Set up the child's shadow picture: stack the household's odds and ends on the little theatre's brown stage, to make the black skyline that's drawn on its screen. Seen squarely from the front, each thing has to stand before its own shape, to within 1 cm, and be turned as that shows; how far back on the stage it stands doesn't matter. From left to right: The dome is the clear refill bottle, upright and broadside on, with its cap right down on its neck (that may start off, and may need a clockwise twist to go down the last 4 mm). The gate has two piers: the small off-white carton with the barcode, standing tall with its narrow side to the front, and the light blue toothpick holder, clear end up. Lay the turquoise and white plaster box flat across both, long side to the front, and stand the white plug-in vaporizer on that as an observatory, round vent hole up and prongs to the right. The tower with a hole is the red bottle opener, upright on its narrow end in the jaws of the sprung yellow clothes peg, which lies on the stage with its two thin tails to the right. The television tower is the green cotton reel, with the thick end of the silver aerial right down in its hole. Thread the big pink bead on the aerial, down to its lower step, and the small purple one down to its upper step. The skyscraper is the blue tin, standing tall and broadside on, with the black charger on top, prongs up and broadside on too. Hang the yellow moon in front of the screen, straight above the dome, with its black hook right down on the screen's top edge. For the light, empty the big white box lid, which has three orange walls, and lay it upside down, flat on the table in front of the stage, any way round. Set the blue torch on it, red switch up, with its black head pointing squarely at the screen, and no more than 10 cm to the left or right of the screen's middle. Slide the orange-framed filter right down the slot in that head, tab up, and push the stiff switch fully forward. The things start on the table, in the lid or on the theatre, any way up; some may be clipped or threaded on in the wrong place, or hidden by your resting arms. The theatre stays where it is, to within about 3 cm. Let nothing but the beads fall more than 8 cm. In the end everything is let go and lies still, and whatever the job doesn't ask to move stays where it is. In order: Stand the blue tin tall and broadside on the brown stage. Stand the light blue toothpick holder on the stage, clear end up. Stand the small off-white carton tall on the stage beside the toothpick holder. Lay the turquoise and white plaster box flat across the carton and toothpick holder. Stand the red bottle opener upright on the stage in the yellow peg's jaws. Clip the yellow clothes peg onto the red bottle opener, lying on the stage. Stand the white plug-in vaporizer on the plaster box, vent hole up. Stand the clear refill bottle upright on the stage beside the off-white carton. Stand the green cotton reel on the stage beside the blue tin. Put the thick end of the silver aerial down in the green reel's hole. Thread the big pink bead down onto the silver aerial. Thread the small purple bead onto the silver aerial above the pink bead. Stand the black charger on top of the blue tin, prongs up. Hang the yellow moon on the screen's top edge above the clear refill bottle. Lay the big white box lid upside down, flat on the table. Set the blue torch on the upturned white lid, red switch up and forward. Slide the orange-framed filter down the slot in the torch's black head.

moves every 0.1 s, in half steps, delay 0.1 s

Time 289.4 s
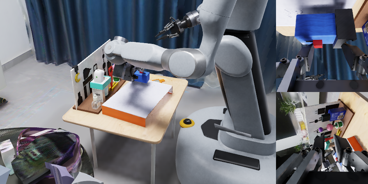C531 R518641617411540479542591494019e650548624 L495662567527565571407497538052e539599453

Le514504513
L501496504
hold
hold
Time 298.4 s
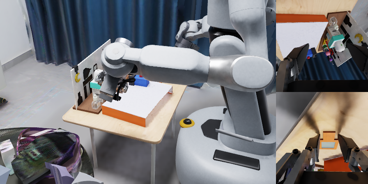C531 R526691593453586482534500406033e636592567 L467641486482572567408464514072e568590416

R502502501500500500484
R502502501500500500484
R503504503500500498486
R503502503501500498492
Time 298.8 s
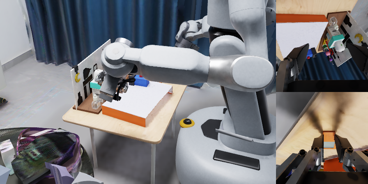C531 R526691593453586482534499406021e636592566 L467641486482572567408464514072e568590416

R503502503502500500492
R505502503502500500492
R504504501
R504504501
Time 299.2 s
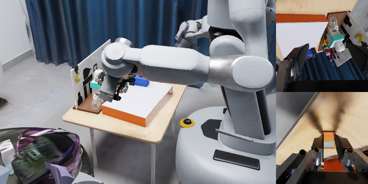C531 R526691593453586482534500406021e636592567 L467641486482572567408464514072e568590416

R504502501
R504502501
R504504501
R504504501
R504502501
R504502501
R504504501
R504504501
R504502501
R504502501
R504482501502498500490
R504462501506494499490
R499450502516484500490
R494446500527476501490
R492450492529472501490
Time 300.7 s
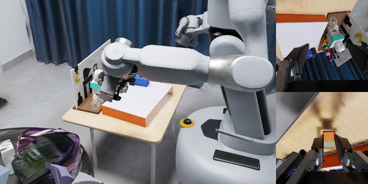C531 R526684593454588486541507409021e640591569 L467641486482572567408464514072e568590416

R487454489529472501490
R485458491529472501490e517484543
R484460487529472501490e513486542
R484464487529470501490
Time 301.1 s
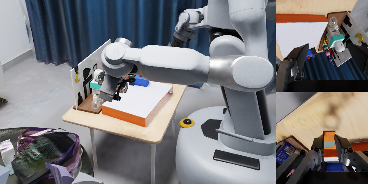C531 R524676592456590497558525422021e643588575 L467641486482572567408464514072e568590416

R483466482527472500490
R483470488529472499490
R478468485529472501490
R480472484527472501490e493500512
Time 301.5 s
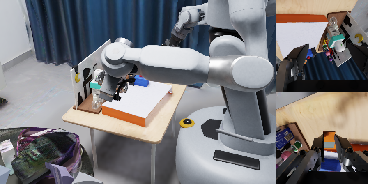C531 R521669590456590507572540443021e643586582 L467641486482572567408464514072e568590416

R479472483527472501490e491502506
R479474483527472500490
R479474481527472500490
R478476487529472501490e487502514
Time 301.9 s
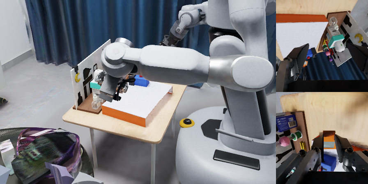C531 R518665587454588515580548464021e642586585 L467641486482572567408464514072e568590416

R479478483529472501490e488504509
R479480481527474500490
R479480481527472500490
R478480485527472500490
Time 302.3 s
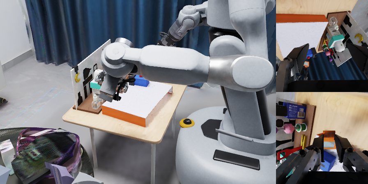C531 R513660585450583526585553495021e638587588 L467641486482572567408464514072e568590416

R479480483527472500490
R478480485529472501490
R479482483529472499490
R481484482529472499490
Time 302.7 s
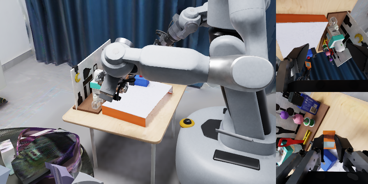C531 R508656582444576531583551523021e634587593 L467641486482572567408464514072e568590416

R478482485529472501490e485502508
R480486484529472499490e485502508
R480486484529474499490
R477484483529474499490
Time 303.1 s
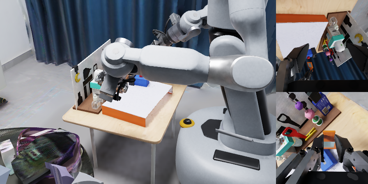C531 R503651579437569535575543550021e630587595 L467641486482572567408464514072e568590416

R478486485529474499490
R475484484529472499490
R477484483529472499490
R473482484529474499490
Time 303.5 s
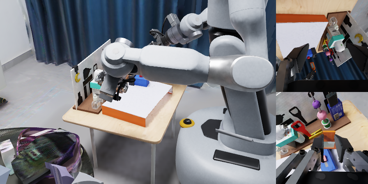C531 R498648576430562536563530571021e625587598 L467641486482572567408464514072e568590416

R473484482529474499490
R468484479529472499490
R468488477529472499490
R466500480527474501490e476502504
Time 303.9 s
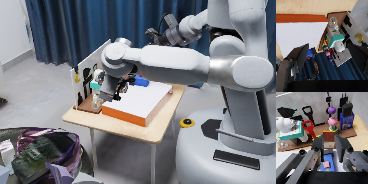C531 R492644572423555533548513587021e620587601 L467641486482572567408464514072e568590416

R473514484525478500490e482504500
R483518488518484498490
R490518492508492500490
R497518497
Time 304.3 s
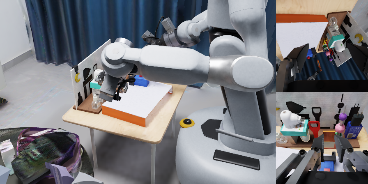C531 R486645569419550531535500594021e616588602 L467641486482572567408464514072e568590416

R501520498
R500514498
R501514498
R500516498
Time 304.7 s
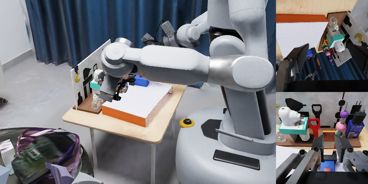C531 R486648569419550531535499594021e615588601 L467641486482572567408464514072e568590416

R501518498
R502510500
hold
hold
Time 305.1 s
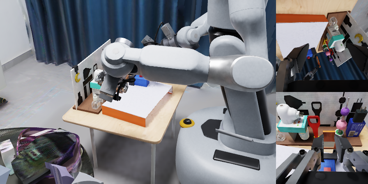C531 R486650569419549531535499594021e615589601 L467641486482572567408464514072e568590416

hold
R500508498
R500514498500498498490
R501512498
R500508498
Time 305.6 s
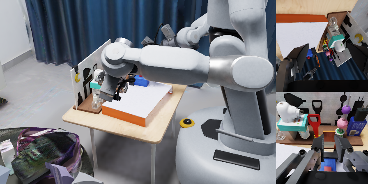C531 R486652569419550530534499594021e615589601 L467641486482572567408464514072e568590416

R500510500
R500512500
R498512500
R498510499
